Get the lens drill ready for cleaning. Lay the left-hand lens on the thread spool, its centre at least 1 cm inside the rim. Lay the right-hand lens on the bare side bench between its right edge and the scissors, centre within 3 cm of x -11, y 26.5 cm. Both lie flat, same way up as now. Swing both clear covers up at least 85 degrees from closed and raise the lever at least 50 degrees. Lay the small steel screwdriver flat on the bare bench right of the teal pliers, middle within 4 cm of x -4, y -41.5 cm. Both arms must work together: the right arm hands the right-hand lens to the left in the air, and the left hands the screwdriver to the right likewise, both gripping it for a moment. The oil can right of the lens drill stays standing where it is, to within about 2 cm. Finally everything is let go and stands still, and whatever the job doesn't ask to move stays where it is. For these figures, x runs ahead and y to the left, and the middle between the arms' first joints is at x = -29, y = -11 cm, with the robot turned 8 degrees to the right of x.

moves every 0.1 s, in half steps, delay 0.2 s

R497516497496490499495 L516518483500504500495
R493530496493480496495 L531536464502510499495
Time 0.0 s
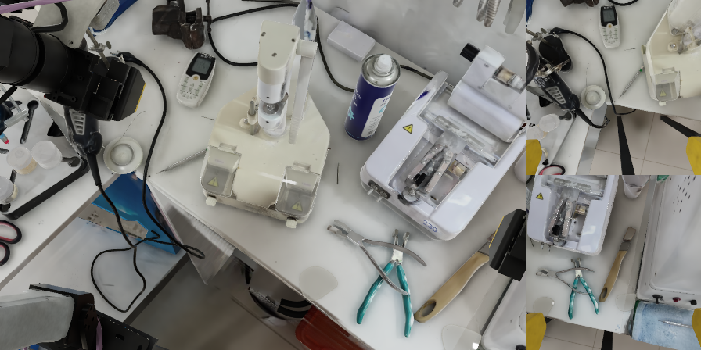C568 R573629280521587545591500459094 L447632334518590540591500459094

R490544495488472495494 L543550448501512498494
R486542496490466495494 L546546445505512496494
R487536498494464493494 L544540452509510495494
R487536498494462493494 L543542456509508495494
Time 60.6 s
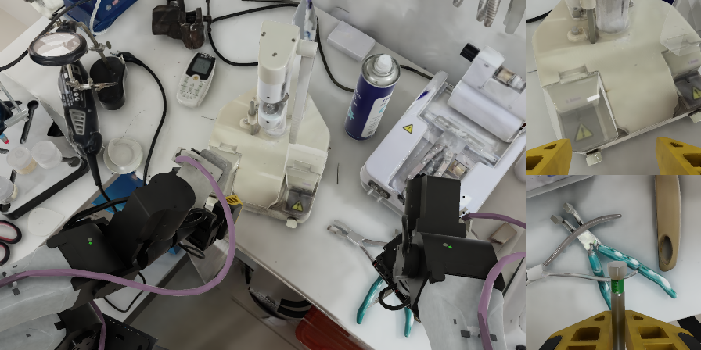C568 R550685285515598513558502418007 L481683318548561564581496442054

R576534469487504485500 L488510503504496505500
R571536473490500488500 L492504502
R569538473491500490500 L496502501
R550530479491500492500
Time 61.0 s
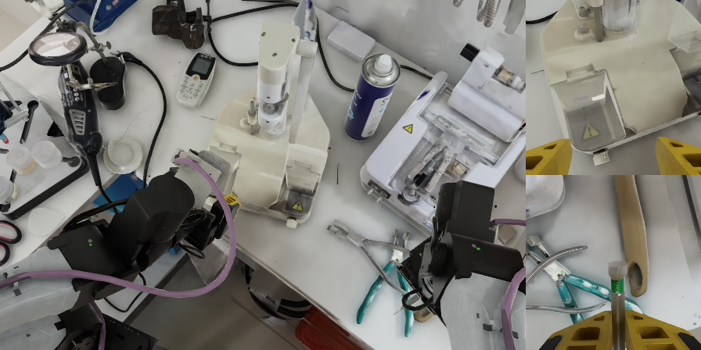C568 R562689282521597509555496417007 L480684319545560566583500444054

R539526484492498494500
R537524485494500493500
R538526480492502494500
R533526478493502496500
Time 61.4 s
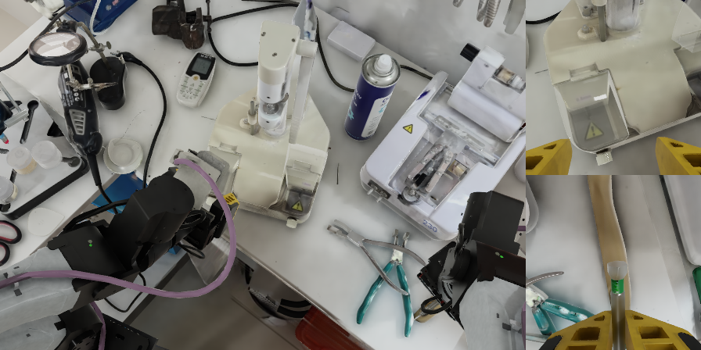C568 R568691281522597509556495417007 L479684319545560566583501444054

R527524479493502496500
R523522481493502498500
R522522481493502498500
R522522481491502498500
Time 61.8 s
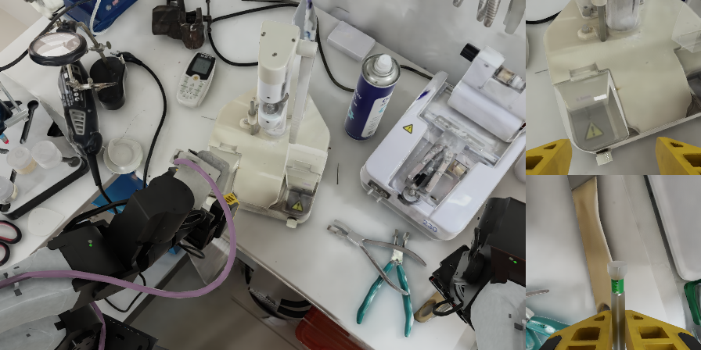C568 R572693280523597509556495417007 L479684319545560566583501444054

R520522482492502500500
R513520481492504500500
R508516483494504500500
R504512486494504500500
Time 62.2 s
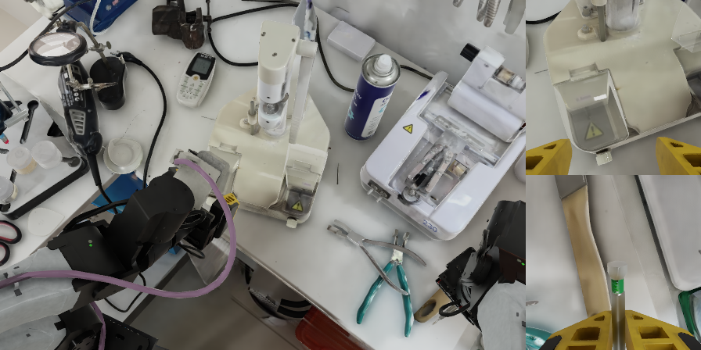C568 R575695280524597508556493417007 L479684319545560566583501444054

R504512484494504500500
R504514484494504500500
R504514484494504500500
R504512484494504500500
R502508487
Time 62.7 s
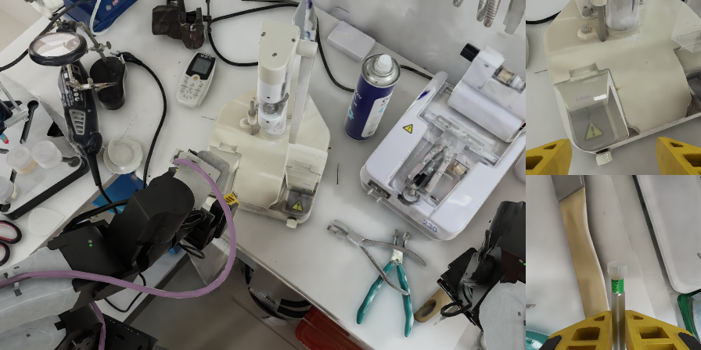C568 R575695280524597508556493417007 L479684319545560566583501444054

R504504493
R503502495
R503500495
R501500496
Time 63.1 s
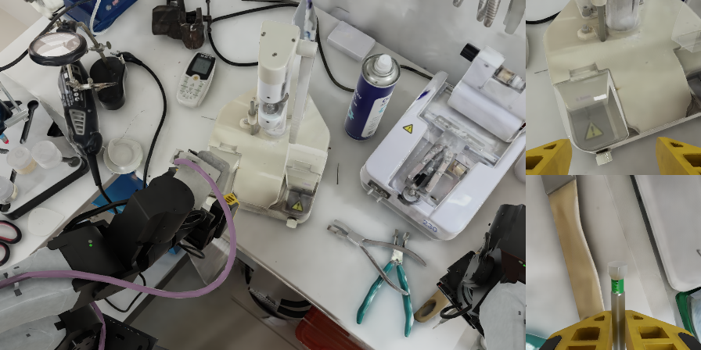C568 R575696278523597506555492417007 L479684319545560566583501444054

hold
hold
hold
hold
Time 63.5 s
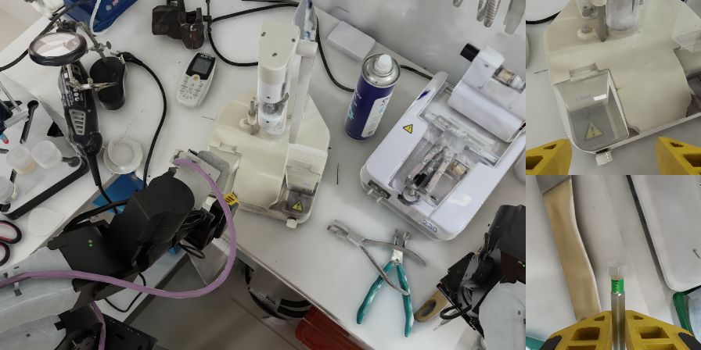C568 R575697278524597506555491417007 L479684319545560566583501444054

R504516501 L487522504500500500519
R511530501 L477540507500502500519
R511530501 L479536508502502499510
R512532505 L492526517
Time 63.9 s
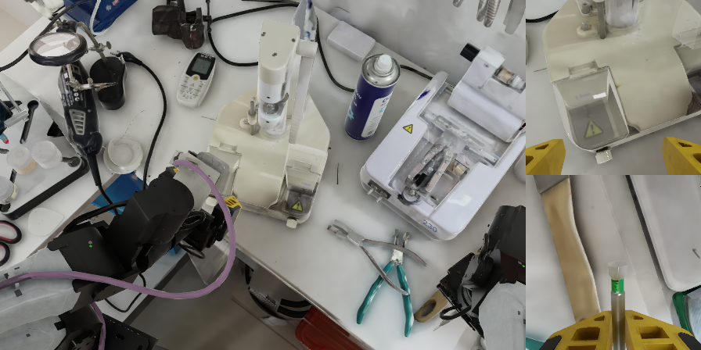C568 R576697278524597505555491417007 L478686319545561566583500444067

R514528511506496498500 L509514522507504494500
R512526513506496498500 L511512524507502494500
R510524512504496499500 L512508526507502494500
R506520515504496499500 L514498527508502493500
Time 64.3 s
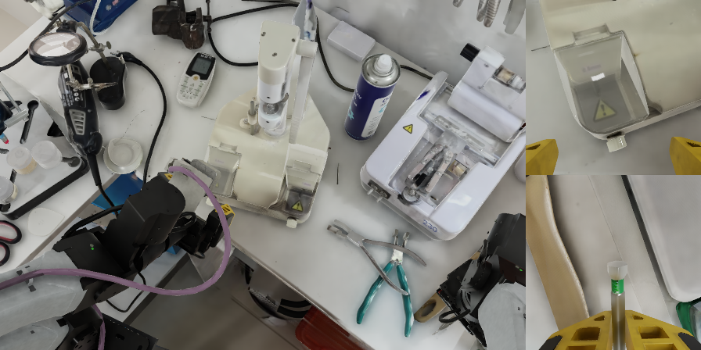C568 R577704276523597504553490416007 L475695320543564564583501444072

R506518513504496499500 L512498526508500493500
R505518509 L511496524508500493500
R502518508 L511496524507500494500
R502514508 L509492522507500496500
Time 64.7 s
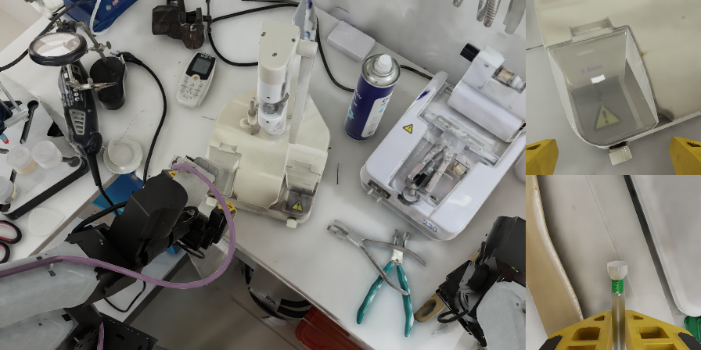C568 R578706277524597504553490416007 L476697322544563564582501443072

R502510508 L509490522507500496500
R503504510 L509488522507500496500
R502502508 L508488521505500496500
R500502506 L508486519505500496500
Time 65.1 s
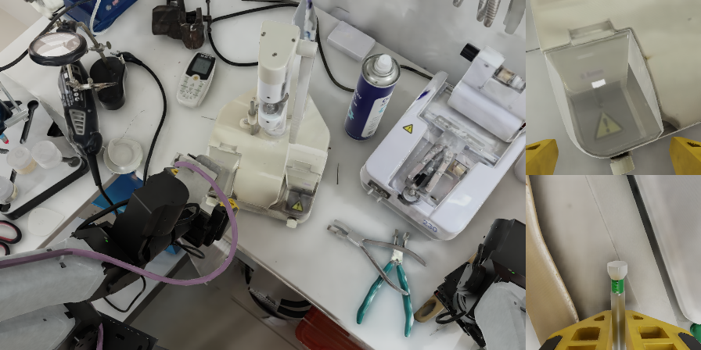C568 R578708277524597504553491416007 L477698324544562565582500443072

R500502506 L509484516505500496500
R500502506 L509484516505500496500
R499502504 L509484516505500496500
L509484516505500496500
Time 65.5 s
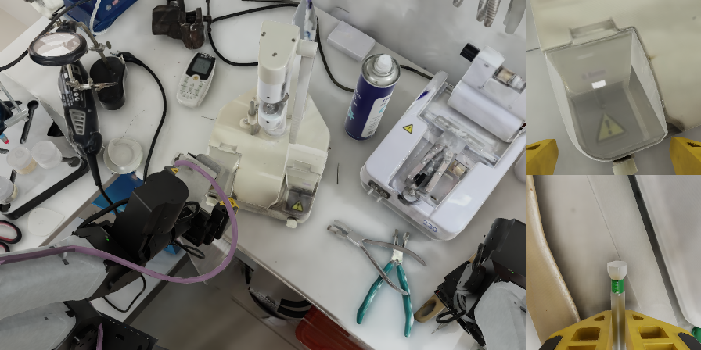C568 R578708278524597505554491416007 L476698324544562565582500443072

L508486514505500496500
L505490509
L501496504
L501498502
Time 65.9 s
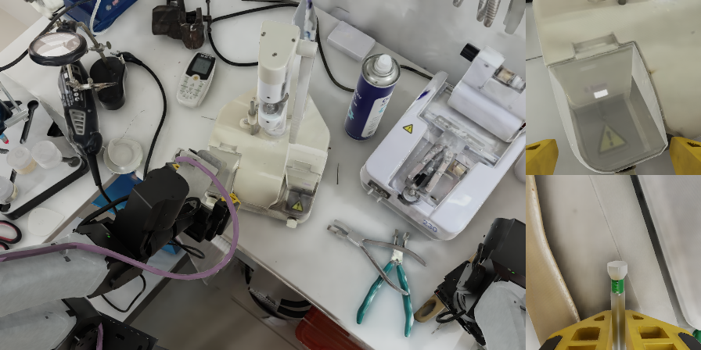C568 R578708278524597505554491417007 L477697326545561566582500443072

hold
hold
hold
R500500500500500500514 L505500496500500500494
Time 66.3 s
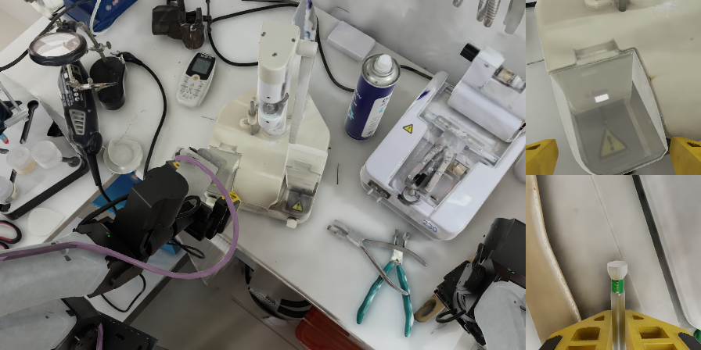C568 R578708278524597505555491417007 L478696326545560566582500443072

R500500500500500500509 L512500492500500500494
R500500500500500500505 L510502493500500500488
L507500496500498500488
R500486500 L501500502500496500488
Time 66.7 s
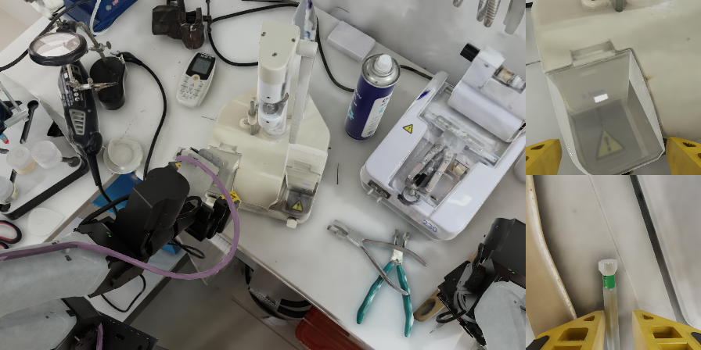C568 R578708278524597505555491417016 L479696325547560565581500442063

R500472500 L500500500500496500493
R492444502502498499500 L501494496496498499494
R487416504 L500490494491498498494
R469408515512488492500 L500482492481498499494
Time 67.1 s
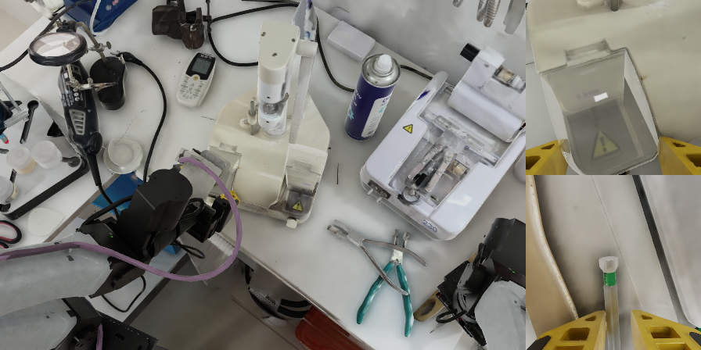C568 R578708277523597505555491417016 L479696325546560566582501442057

R450418523519480488500 L499474488475498499504
R432438524523474485500 L499464488466496498500
R428452523524474483500 L500458487462496497500
R451472512515484487500 L501466489472498498500
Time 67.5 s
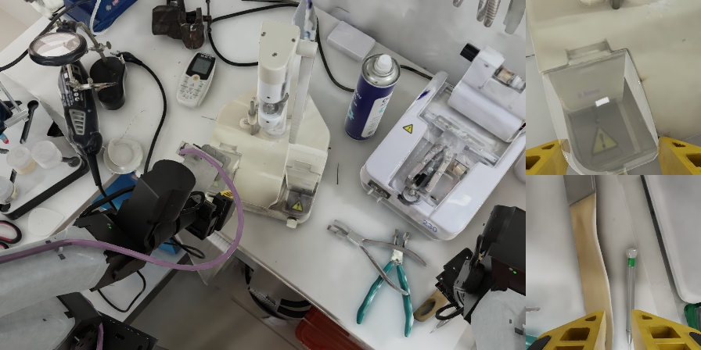C568 R573695282527595516561496421016 L478694325544567560583497444056

R461468522520486484500 L502464491474498497500
R461460530527484479500 L502460493474496495500
R469466524524488483500 L503464495478496496500
R463456532528484481500 L502476493487500498500
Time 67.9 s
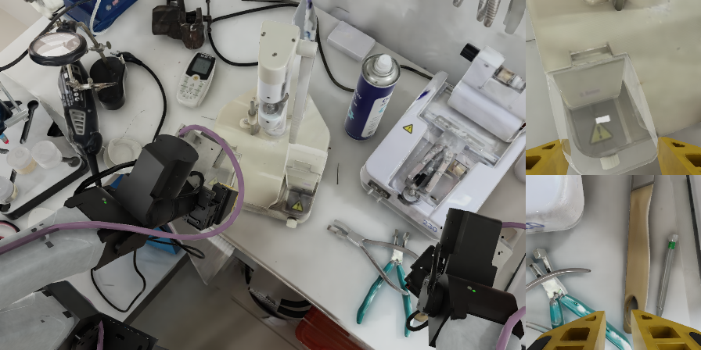C568 R561690285529591530573499432016 L478690324542577548584486447056

R463454536531484478500 L501486496
R471462527526488482500 L499490496
R466456533530486481500 L501490496
R463450538534486480500 L501490496
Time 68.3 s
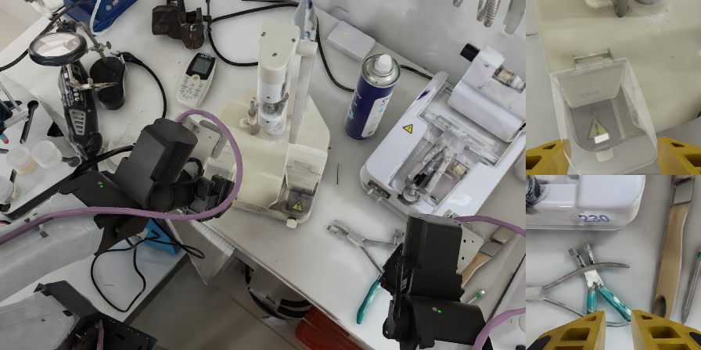C568 R553685289529585543581501442016 L478688324542579545585483450055

R470460532528488481500 L501492496
R468456532530488483500 L499492496
R476454532530490483500 L499494496
R472454531530488483500 L499496496
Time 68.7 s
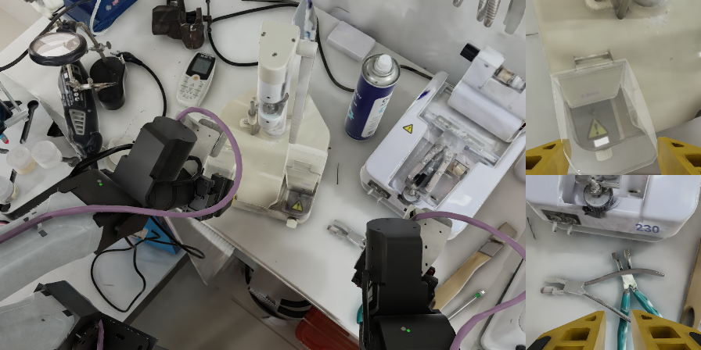C568 R545681294529577557588502452016 L478687324543579544585482450055

R483460526525492486500 L499496496
R488462524523494487500 L499496496
R490466522521496487500 L499496496
R487466520519494488500 L499496496
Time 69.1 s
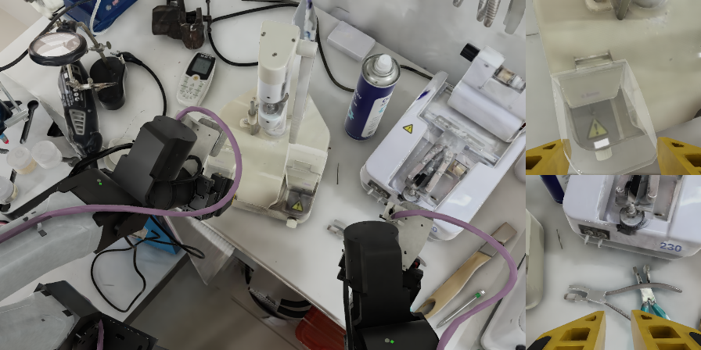C568 R540678297528571565591502459016 L478687324543579544585482450055

R489468518520496490500 L499496496
R492468517518496491500 L499496496
R494470514518498491500 L499496496
R494470514519498492500 L499496496
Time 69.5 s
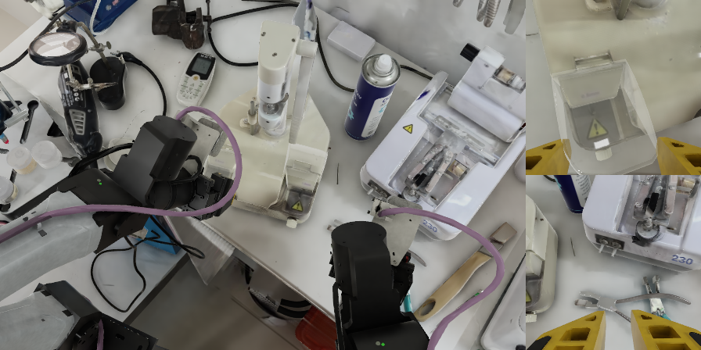C568 R537675299527566570593500464016 L478687324543579544585482450055

R493470512519498492500 L499496496
R497472511517500493500 L499496496
R501474510515502494500 L499498496
R504478507513502496500 L499498496
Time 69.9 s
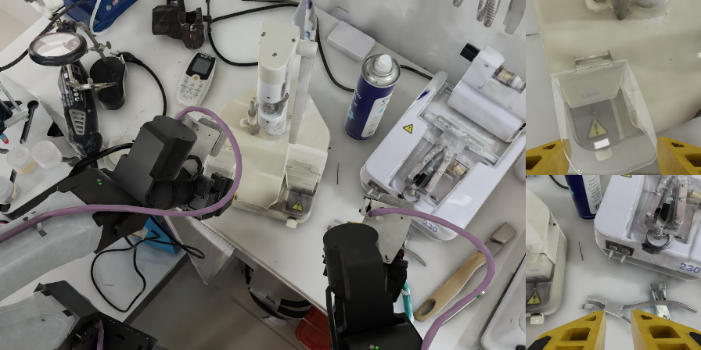C568 R535674300526563573594500467016 L478687324543579544585482450055

R506480507512504497500 L499498496
R506482505510504497500 L499496496
R506480505510504497500 L499496496
R503482503508502498500 L499498496
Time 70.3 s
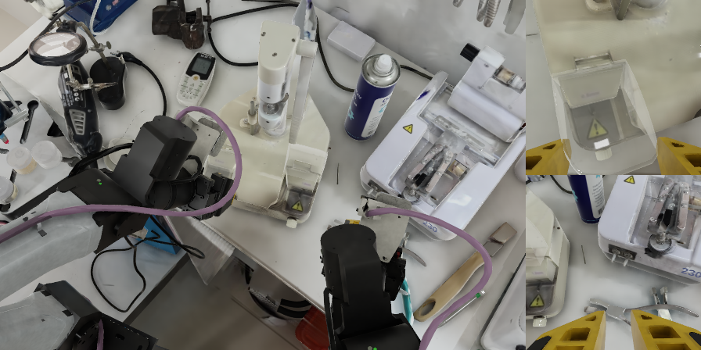C568 R535673301526562574595499467016 L478687324543579544585482450055

R503488503506502498500 L499498496
R502494501 L499498496
L499498496
L499498496
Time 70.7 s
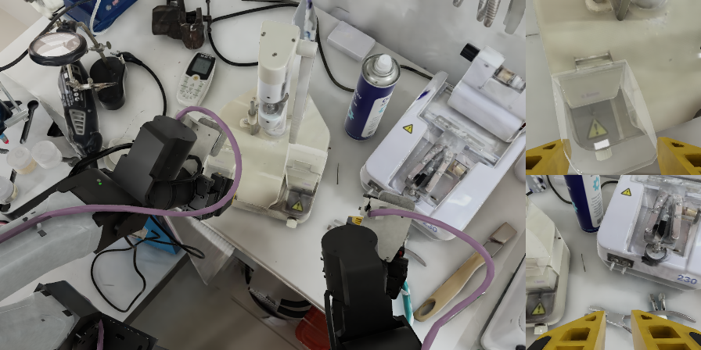C568 R535671302528558576594500466016 L478687324543579544585482450055

L499498496
L499498496
L499498496
R498502501500500500520 L499498496502502501514
R498502501500500500520 L499498496502502501510
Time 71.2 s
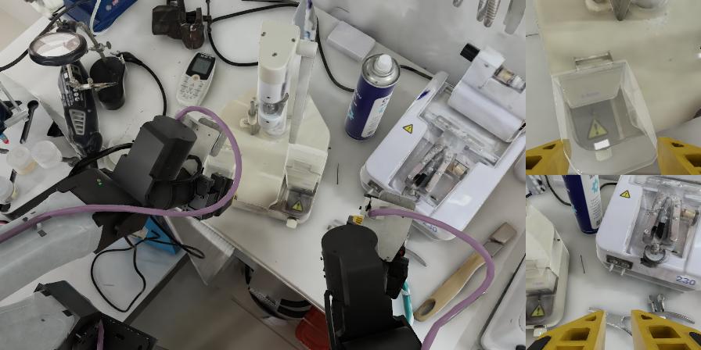C568 R535671302528558576594499466016 L478687324543579544585482450055

R500502500500500500510 L499502498501500502506
L498514499
L496518499
L496514499
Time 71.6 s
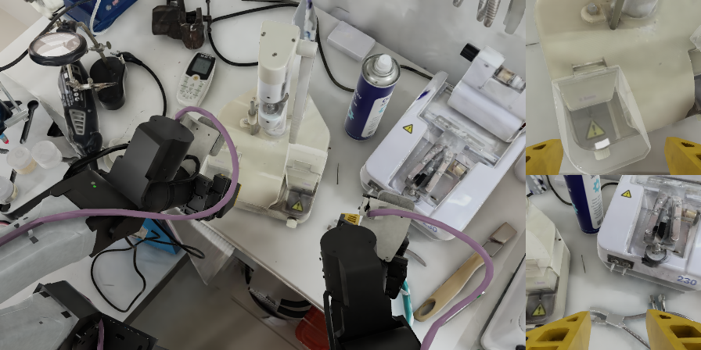C568 R535671301528558576594499466035 L479684324544578545584483448066

L491514490510494505500
L486516479522490510500
L478518473531488514500
L471512479537482514500
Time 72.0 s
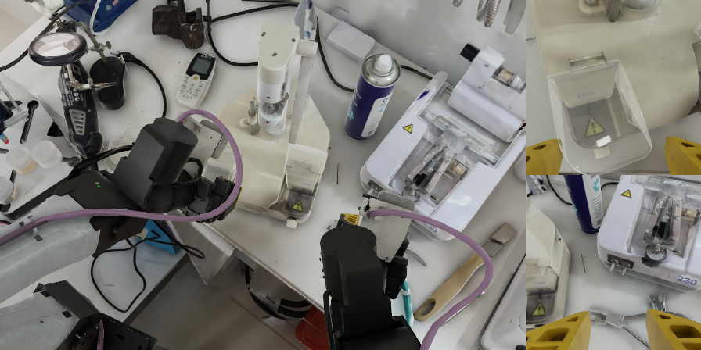C568 R535671302528558576594499466035 L479687321542578546583487446066

L455518503542474502500
L442526517545468489500
L447518539546466480500
L466496556551468475500
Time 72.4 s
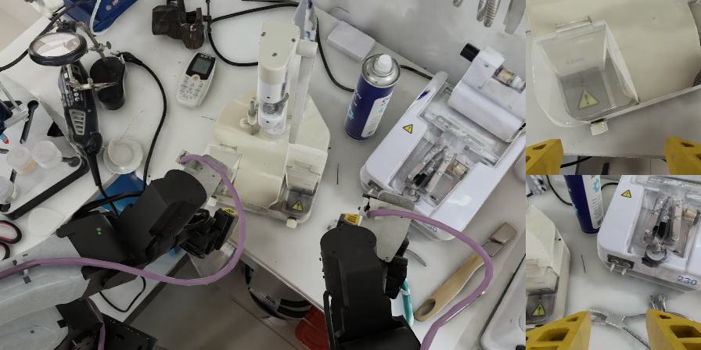C568 R535671302528558577594499466035 L474693315536572560586500448066

L493460569548472473500
L506436571545474474500
L513416565534482480500
L511406559525488484500
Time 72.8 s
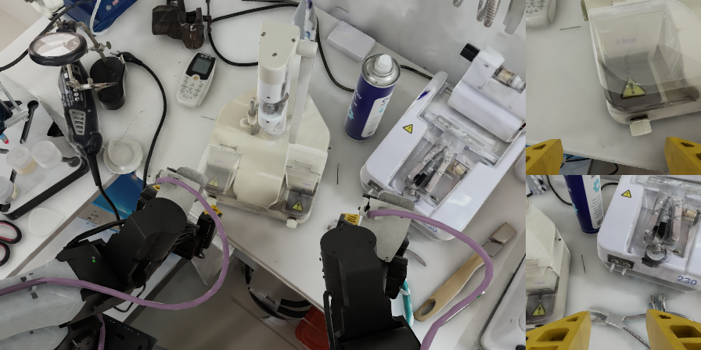C568 R535671302528558577594499466035 L470696320532560573591503458066

L512408563516492489500
L514420561510496493500
L515454558
L517476559
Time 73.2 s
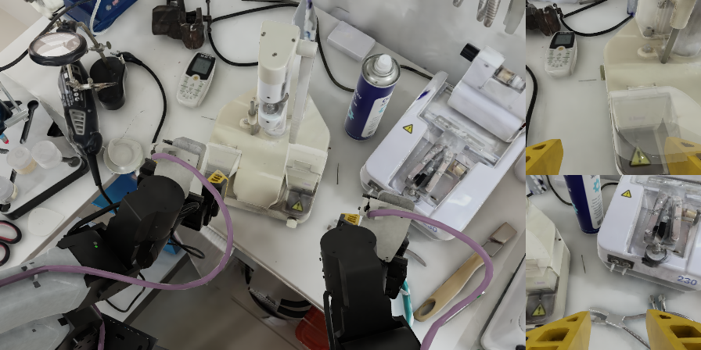C568 R535671302528558577594499466035 L473681331531547583594499465066

L519492557
L521488556
R476494517508498498500 L518484539505504496500
R454486534515498495500 L514478525507504494500
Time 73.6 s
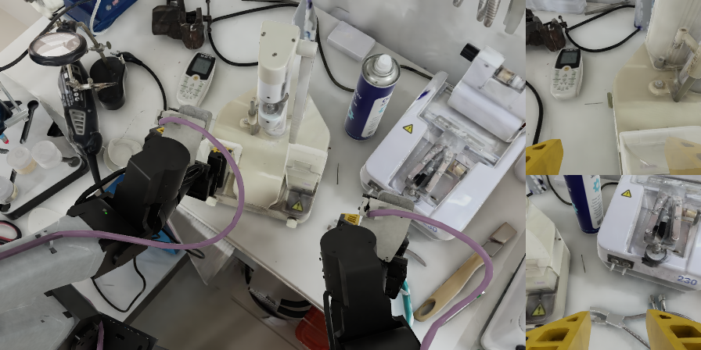C568 R535671302528558576594499466035 L474681339529551581594501466066

R436478550523498493500 L510476514508502493500
R434462559530500495500 L501478489508500493500
R436446567537504498500 L492480467507500494500
R438432572541506498500 L485482448507500494500
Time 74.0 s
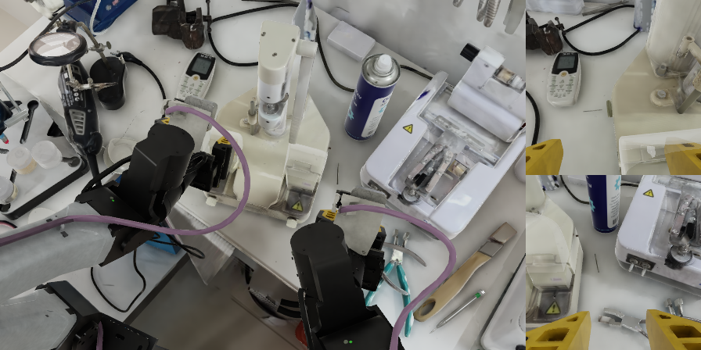C568 R527674305527556579596495471035 L475681342529551581594502465066

R434428574544506500500 L472496439501500498500
R436432573543506498500 L464508440497500503500
R439436568541504498500 L459514445493498504500
R454442572533504499500 L451508448490508507500
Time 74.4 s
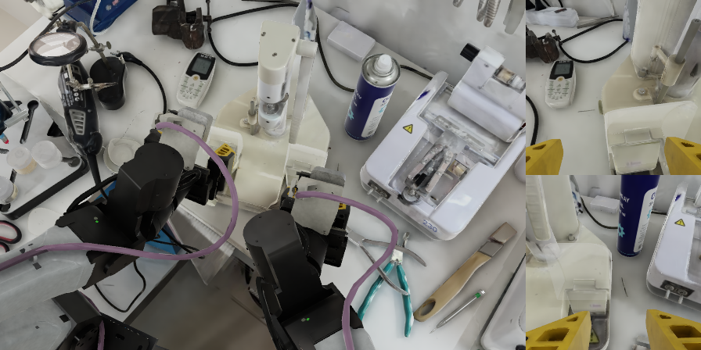C568 R517670314528543586596495471035 L475675335534546582592500461066

R470448575527504500500 L442502450486518510500
R486456573521504502500 L440500453483528513500
R493466562516502504500 L450504456482534516500
R503476551511502503500 L471504458481538514500
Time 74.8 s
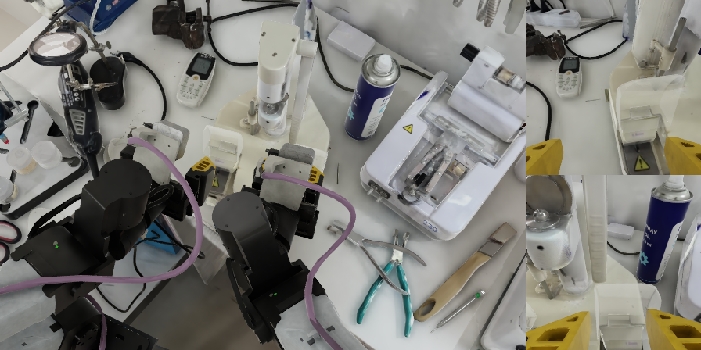C568 R508667325529531591596496471035 L465670328537546581591500459066

R500478535507500504500 L496508464484536509500
R496480528507496504500 L502504466487534506500
R492482523505496503500 L502496470490530503500
R493484525505496503500 L497486476494526502500
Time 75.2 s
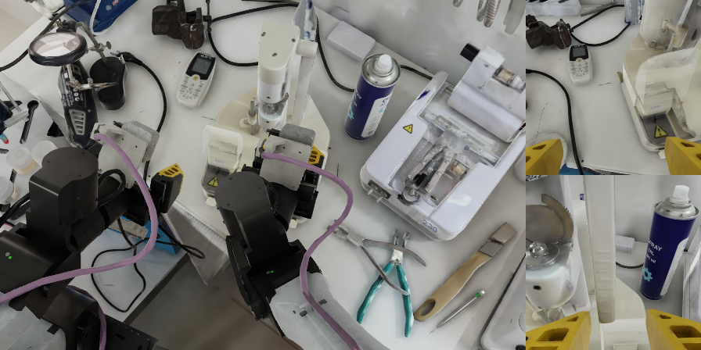C568 R510666330531529591595497468035 L459670325541553574587501450066

R492486523503496503500 L496482480498522501500
R492486523504496505500 L501484481498522501500
R494486523504496505500 L501486481498522499500
R492488523503496503500 L499484484498520499500
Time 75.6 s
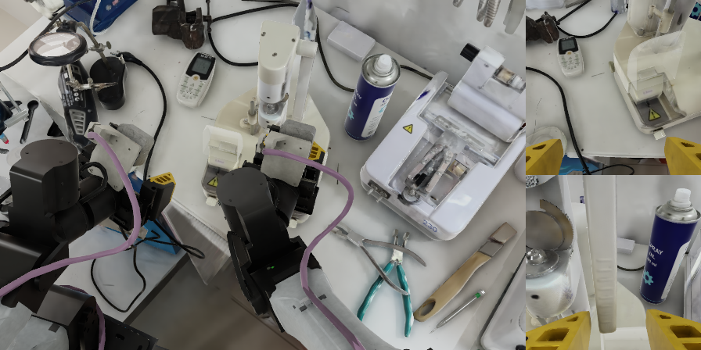C568 R510666331532528591595497468035 L457669322546557568582501443066

R492488521503496503500 L500488485498518499500
R491486519503494503500 L506492486499516498500
R492484517504494505500 L509496489501512498500
R492484515504496505500 L510494493501510498500
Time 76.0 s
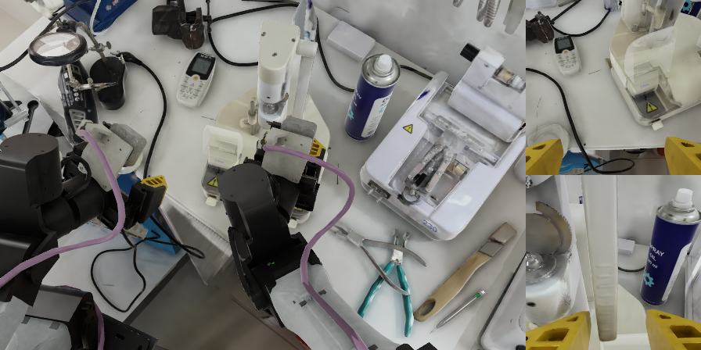C568 R511666333532528591595496468035 L455667321549559564579501439066

R492484515506496505500 L507492496501506498500
R489484514506496505500 L505492496501506496500
R491488511503496503500 L504492499
R494494508 L502494499
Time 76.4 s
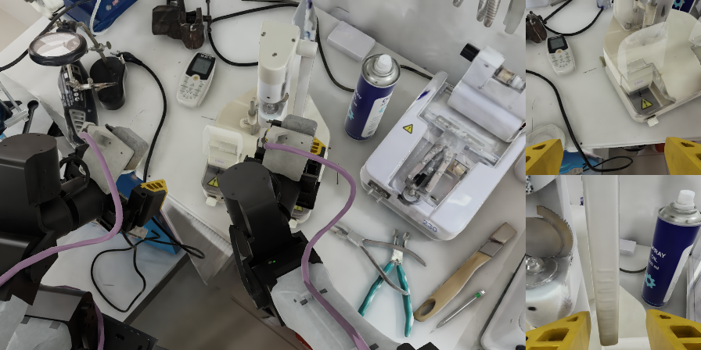C568 R510665333531528591595497469035 L456668320551559562577501436066

R499498504 L502496499
R501502502
R500504500
hold
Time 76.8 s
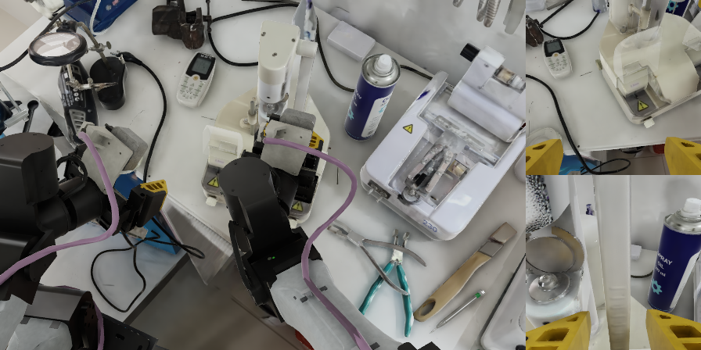C568 R510664335529527592595499470035 L457667320554558562575500434066

hold
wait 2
R499500498500500500495
R501500498500500500495
R501500498500500500490
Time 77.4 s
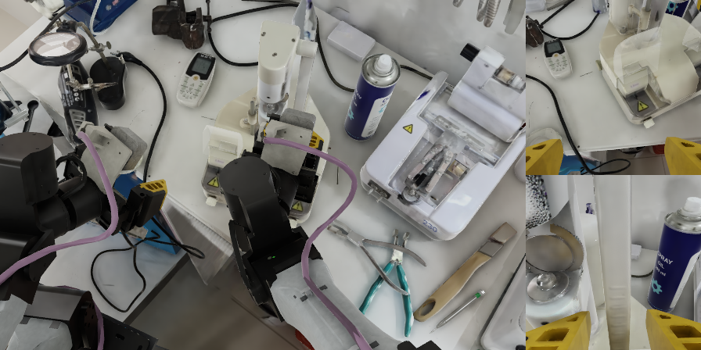C568 R509664335529527592595499470034 L456667320554558562576500434066

R501502498500500500490
R501500498500500500490
R499502498500500500490
R499502498500500500490
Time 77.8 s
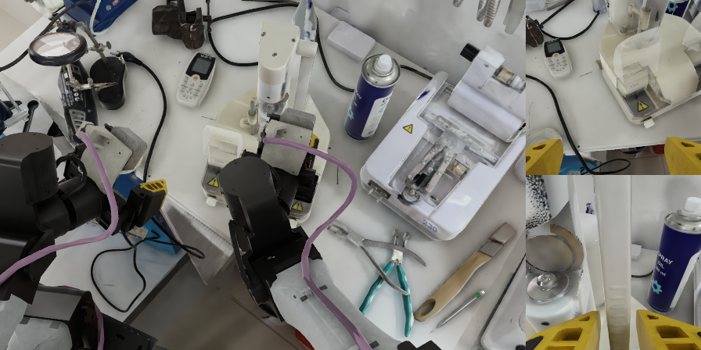C568 R509664335529527592595499470020 L456667320554558562576500435066

R501502498500500500492
R501502498500500500494
R501502498500500500495
R501500498500500500495
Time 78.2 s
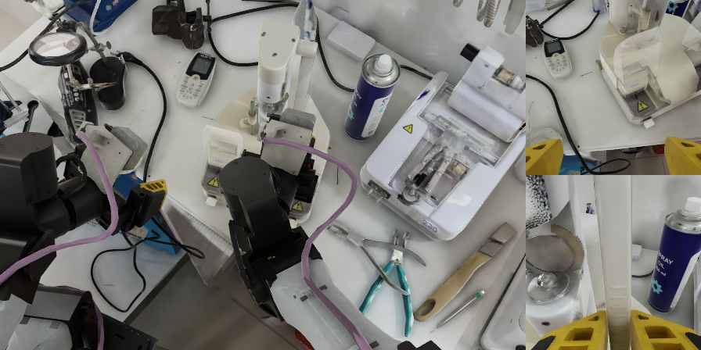C568 R509664335529527592596499470013 L456667320554558562576500435066

R495494483488500503505
R490486467479498506500
R486472446464498511500
R484462432452500514500
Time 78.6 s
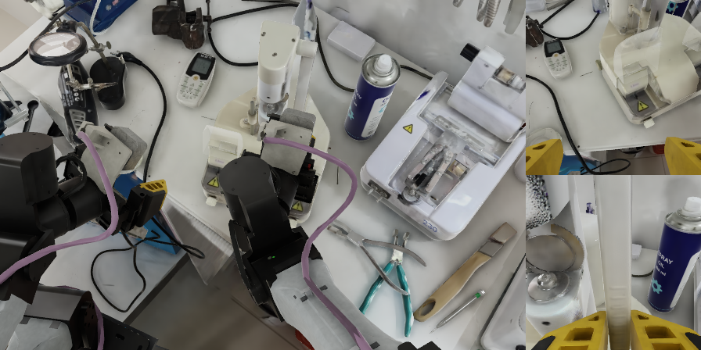C568 R509663334528530591596499471013 L456667320554558562576500435066

R482448426446500516500
R480438425445502518500
R481426428447502520500
R480416433448502522500
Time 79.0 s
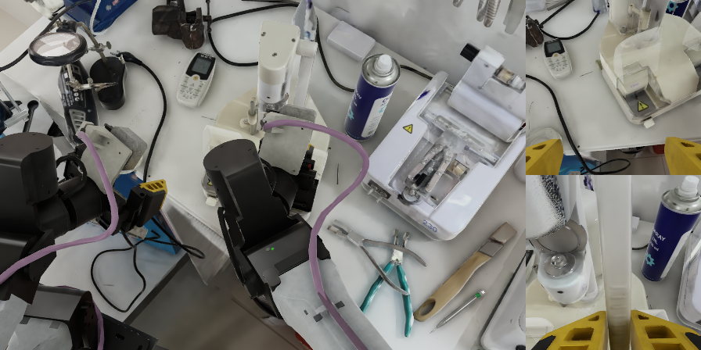C568 R508659327526551582596496471013 L456667320554558562576500435066

R481412443452502522500
R483414455454504522500
R485424469463504521500
R487432477468504520500
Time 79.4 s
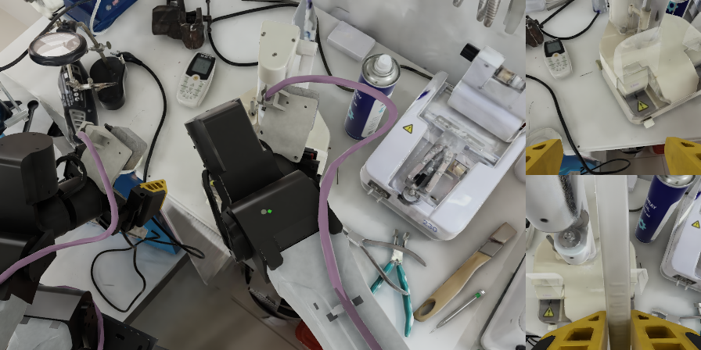C568 R506648318522575563596494472013 L456667320554558562576500435066

R487452485482504518500
R489470491493504512500
R490484495501502510500
R490488495502502508500
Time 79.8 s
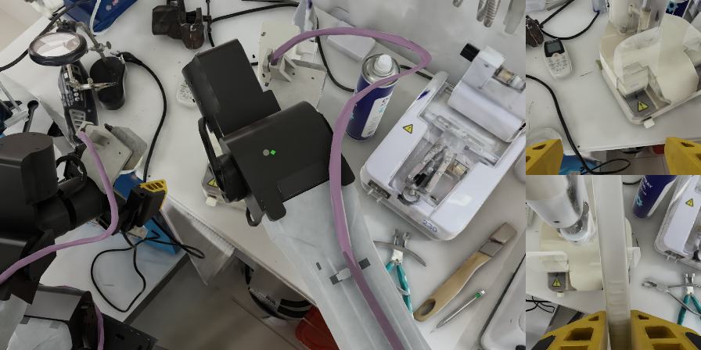C568 R505639315518586548596495472013 L456667320554558562576500435066

R488488495502502508500
R490488495502502508500
R490488495502502508500
R491488496502502508500
R493490496502502506500
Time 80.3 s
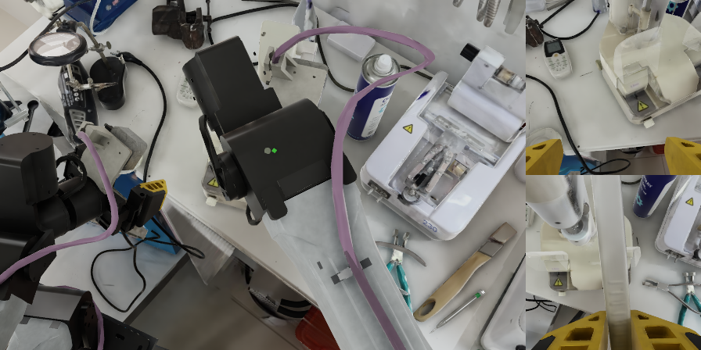C568 R505639315518586548596496471013 L456667320554558562576500435066

R493494496
R493496498
R493496498
R493498498
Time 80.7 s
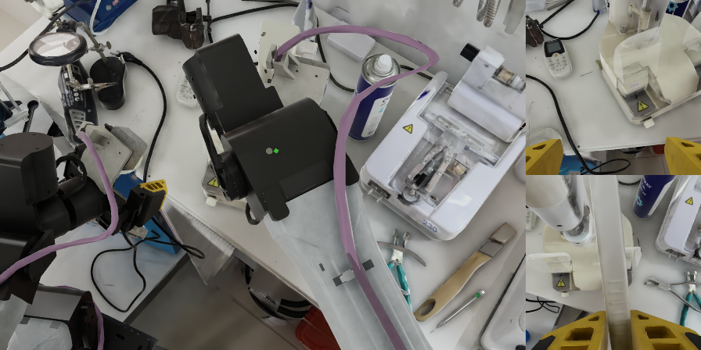C568 R505638315518586548595497470012 L456667320554558562576500435066

R493498498
R493498498
R493498498
R493498498
R493498498
R493498498
R495498497
R493498498501498502524
R493498498501498502524
R499500498500498500514
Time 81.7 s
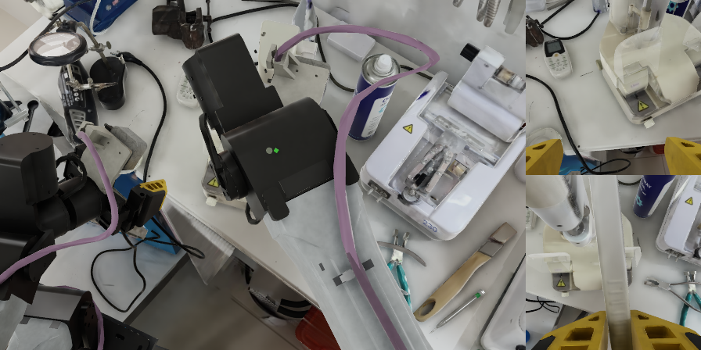C568 R505638315517586548595498470017 L456667320553558562576500435066

R518504503498500494500
R517506501498500494500
R513506500
R508478485
